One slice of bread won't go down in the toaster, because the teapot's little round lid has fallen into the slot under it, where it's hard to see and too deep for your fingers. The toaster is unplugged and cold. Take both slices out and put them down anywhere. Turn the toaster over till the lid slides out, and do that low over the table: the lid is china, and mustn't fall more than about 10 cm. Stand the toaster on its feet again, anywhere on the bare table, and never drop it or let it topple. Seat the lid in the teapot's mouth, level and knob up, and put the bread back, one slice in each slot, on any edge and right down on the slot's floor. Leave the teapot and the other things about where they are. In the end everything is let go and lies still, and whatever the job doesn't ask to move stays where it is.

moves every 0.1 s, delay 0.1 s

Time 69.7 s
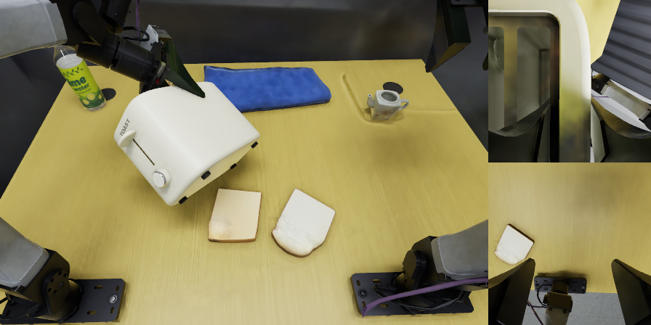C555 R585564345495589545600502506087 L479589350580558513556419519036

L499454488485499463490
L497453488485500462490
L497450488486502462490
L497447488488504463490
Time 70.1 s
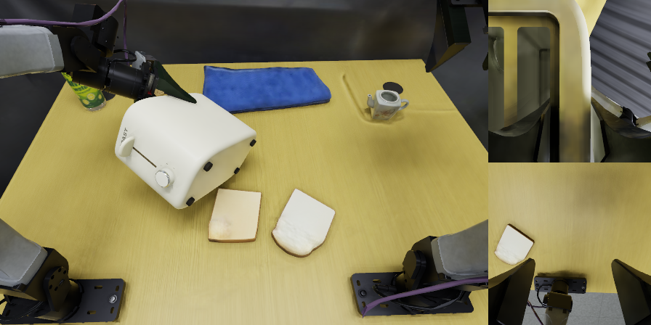C555 R585564345495589545600502506087 L475595351585551516543417536036

L499446487490506464490
L502445485493509468490
L503447484493510470490
L502449483493511471490
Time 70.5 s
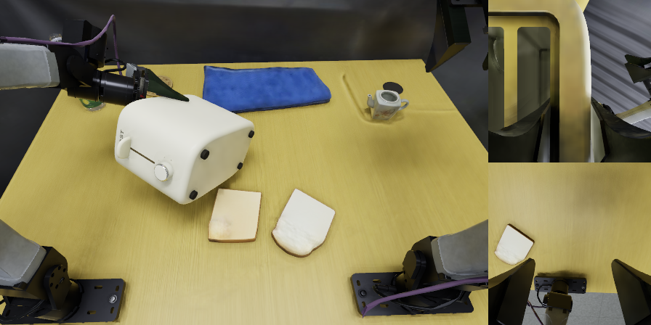C555 R585564345495589545600502506087 L472595353589541519530415544036

L500453483492510471490
L498457483490510471490
L497458483490510472490
L498457483491511472490
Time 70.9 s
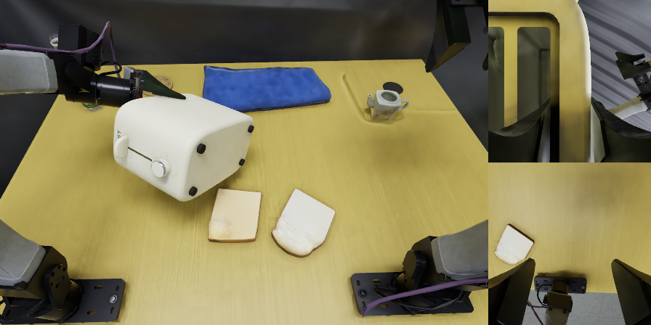C555 R585564345495589545600502506087 L471595353591536520524415547036

L500457483492512474490
L502458482493513476490
L503458482493513477490
L502458482494513478490
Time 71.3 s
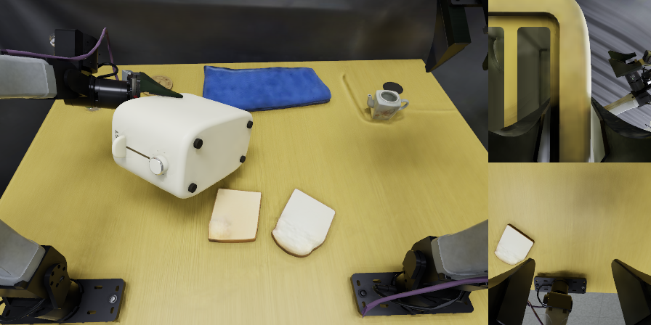C555 R585564345495589545600502506087 L470594353592532521519415548036

L502459482494513478490
L502460481494513479490
L502460481494513479490
L502460481494513479490
L502464481489512478490
L502468481484512477490
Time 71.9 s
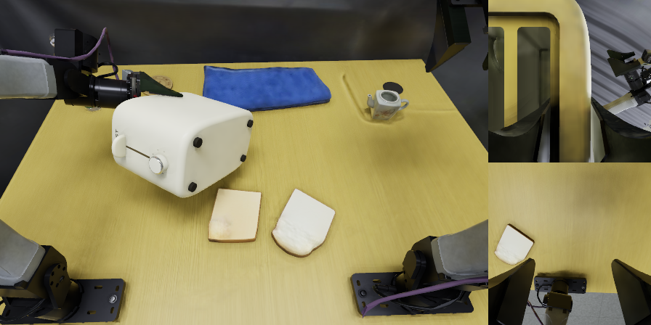C555 R585564345495589545600502506087 L470594354593532521518415549036

L501472481479511476490
L501474481477510476490
L501473481477510476490
L501470482477510475490
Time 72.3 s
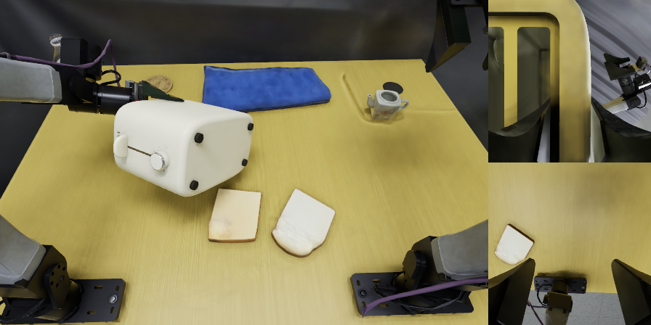C555 R585564345495589545600502506087 L470598353593532519515422561036

L501468483477509475490
L500466482477509475490
L500463482476509475490
L500462482476509474490
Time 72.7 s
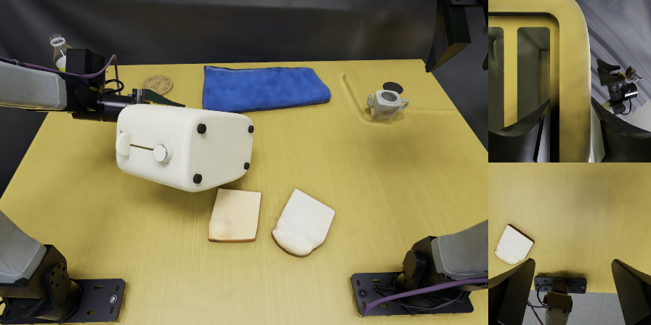C555 R585564345495589545600502506087 L470601353593533518511430570036

L500462482475509474490
L500463481474509474490
L500462482475510474490
L500463482475509473490
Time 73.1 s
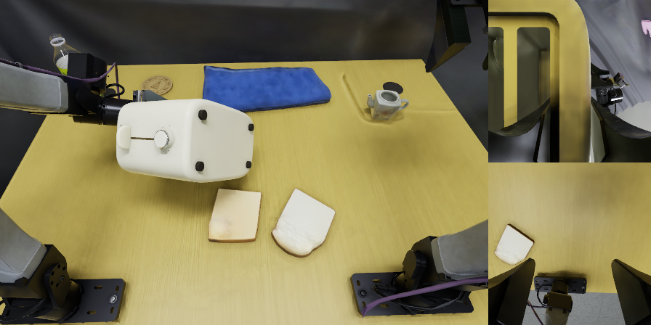C555 R585564345495589545600502506087 L470602353593533518506440579036

L500463482474509473490
L500462482474509473490
L500461484476509473490
L500461484475508472490
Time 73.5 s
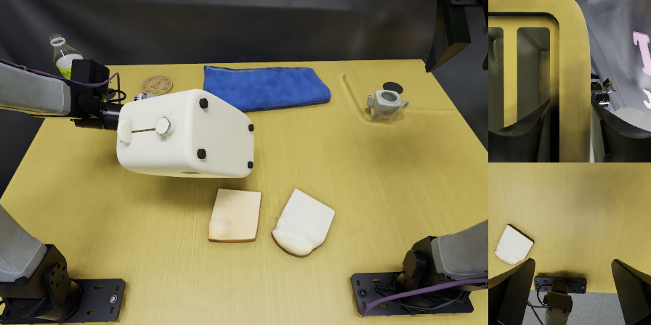C555 R585564345495589545600502506087 L470605353593534516502454589036

L500458484479508472490
L500457483484509473490
L500455485490511473490
L501453485493511474490
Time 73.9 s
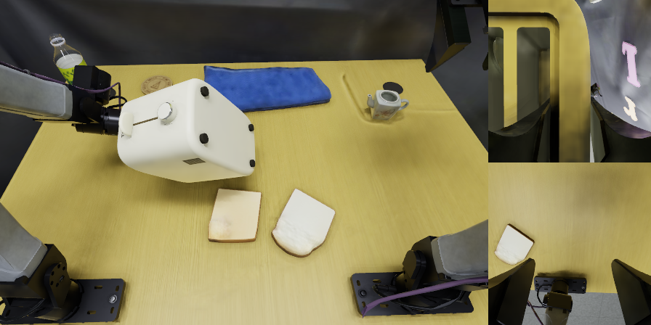C555 R585564345495589545600502506087 L470606352593534515497465594036

L501453485494511474490
L500453485494511474490
L500453485495511474490
L501453485495512474490
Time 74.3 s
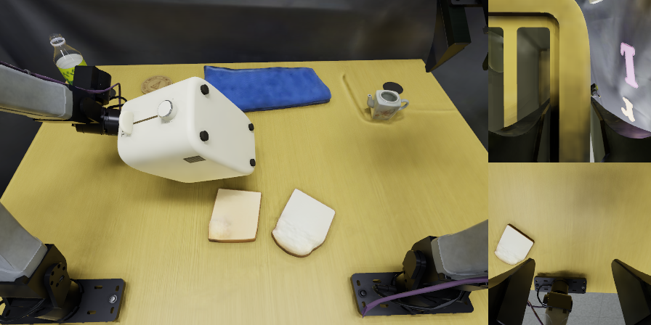C555 R585564345495589545600502506087 L470606352593534515497467594036

L501453485495512474490
L501453485495512474490
L501452485496512474490
L501452485496512474490
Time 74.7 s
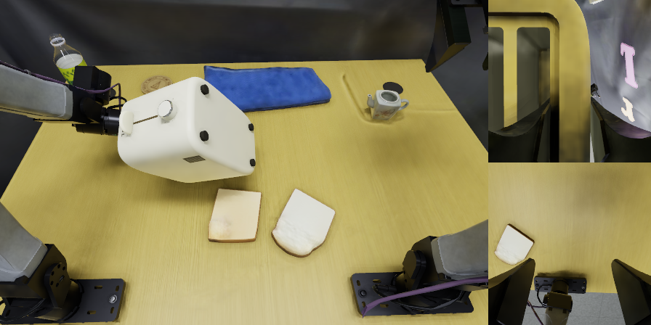C555 R585564345495589545600502506087 L470607352593534515497467594036

L501452485496512474490
L501452485496512474490
L501452486497511474490
L501452486497511474490
